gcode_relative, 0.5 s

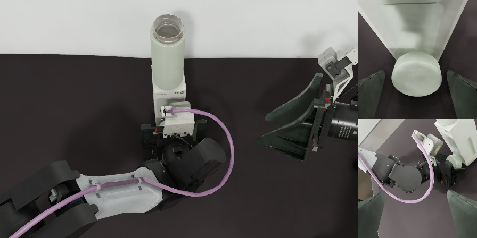R 269 -177 253, 30 94 -18, 74 -35 -57, 87. L 349 -9 31, 91 12 -39, 11 -99 -3, 86. Camera 5 -3 849, 42 -3 -91, -1 -100 3

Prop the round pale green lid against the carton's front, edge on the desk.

T1 G91 G1 X0.0 Y0.0 Z0.0 A0.0 B0.0 C0.0 S86.9
T2 G91 G1 X-30.9 Y-0.5 Z22.5 A0.0 B0.0 C0.1 S86.9
